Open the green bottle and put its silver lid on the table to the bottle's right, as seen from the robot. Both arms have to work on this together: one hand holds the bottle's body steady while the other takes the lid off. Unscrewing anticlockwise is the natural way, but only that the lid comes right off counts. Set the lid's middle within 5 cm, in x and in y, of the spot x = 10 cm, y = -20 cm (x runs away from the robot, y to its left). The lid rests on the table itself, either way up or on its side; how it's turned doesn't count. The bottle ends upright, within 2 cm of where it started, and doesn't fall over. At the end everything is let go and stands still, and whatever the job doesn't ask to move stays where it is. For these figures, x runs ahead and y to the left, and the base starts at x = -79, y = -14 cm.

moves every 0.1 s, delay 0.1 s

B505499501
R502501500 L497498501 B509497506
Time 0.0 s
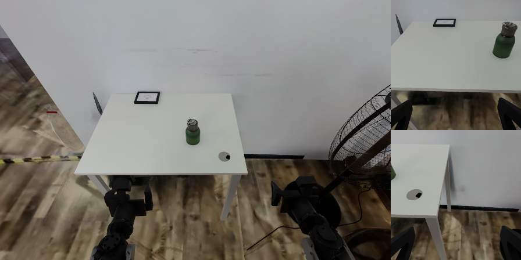C547 R576654331498535594600500502089e575645173 L448650327495532595600503504089e462645169 E500547

R502501500 L497498501 B514496509
R502501500 L498499501 B517495509
B518494511
B518494511
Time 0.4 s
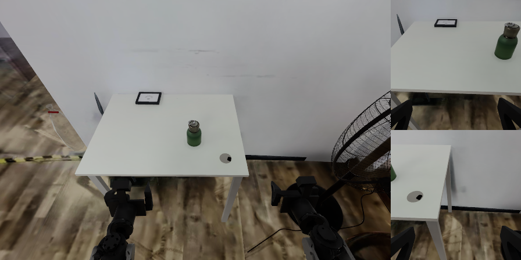C547 R576657332498535594600500502089e575648173 L448653328495532595600503505089e462648169 E500547

B518494511
B518494511
B519494511
B519494511
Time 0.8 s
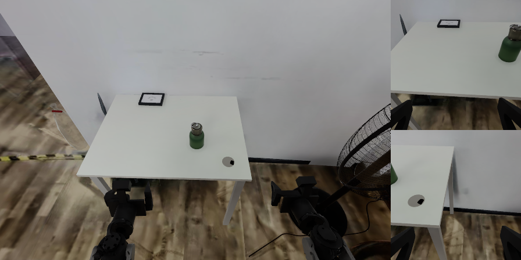C548 R577657332498535594600500502089e576648173 L449653329495532595600503504089e462648169 E500547

B519494511
B518494511
B518494511
B518494511
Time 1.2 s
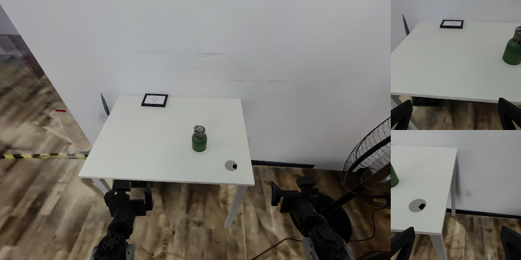C548 R576655329499535594600500502089e574646170 L448651326496532595600503504089e461646167 E500547

B518494511
B518494511
B518493511
B518493511
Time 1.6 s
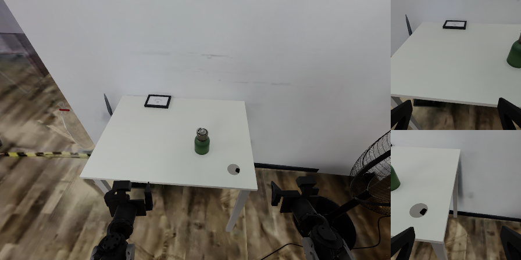C547 R578654332496535593600500504089e579645173 L450650326493532595600503506089e466646167 E500547

B518493511
B518494511
B518494511
B518494511
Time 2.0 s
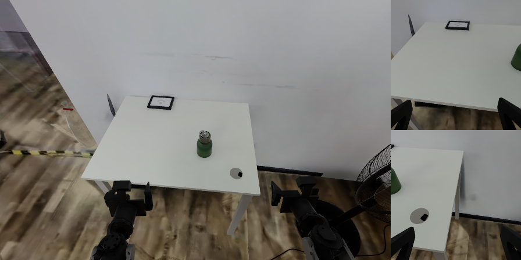C548 R578655329498535594600500503089e578646170 L450651325495532595600503505089e464646166 E500547

B518494511
B518494511
B518494511
B518494511
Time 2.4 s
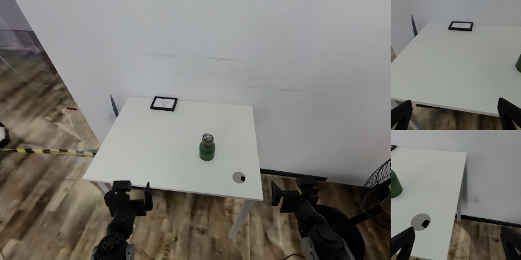C548 R577654329497535594600500503089e577645170 L449650324494532595600503505089e464645165 E500547

B518494511
B518494511
B518494511
B518493511
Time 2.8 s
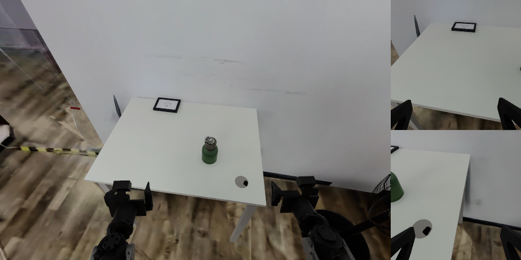C548 R577657328498535594600500502089e575648169 L448653324495532595600503504089e462649165 E500547

B518493511
B519493510
B519494510
B519494511
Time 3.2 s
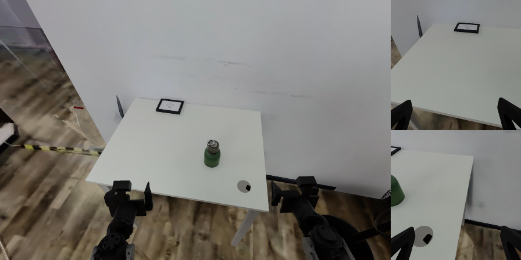C548 R577656330499535594600500502089e575647171 L449652327496532595600503504089e462647168 E500547

B518494511
B518494511
B513495508
B508496504
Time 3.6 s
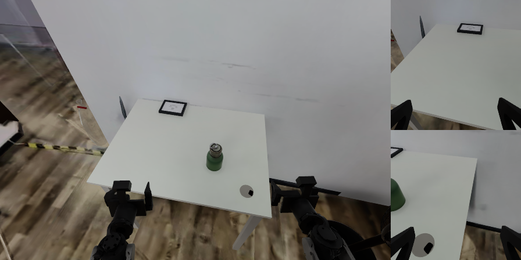C548 R576655328499535594600500502089e573646169 L448651325496532595600503504089e460646166 E500547

hold
hold
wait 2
R494499504498497497500 L506503503500503500500
R488498509495493495500 L512507506501505499500
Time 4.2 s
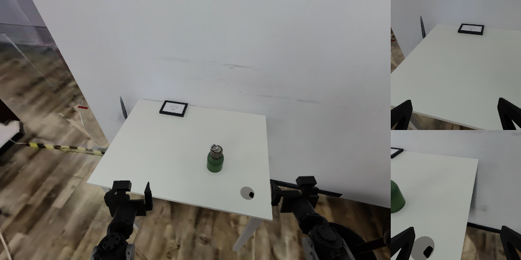C548 R576656328497536593600499504089e578647170 L448652323494532595600503505089e463647164 E500547

R482496516493489492500 L517512510502508499500
R480493521492487489500 L523514513502511499500
R478492523492486488500 L523515514502511499500
R479492524492487489500 L521513515502511500500
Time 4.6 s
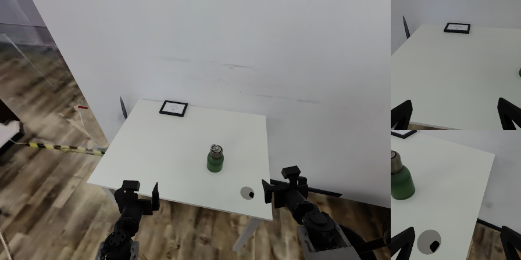C548 R566656334486549586596487523089e590650182 L457659328507530595600501492089e459649168 E500547

R480494524492487489500 L522513514502511499500
R480494524492487489500 L523513515502511499500
R481493524492486488500 L522514515502511499500
R482492524493487488500 L523514515502511499500
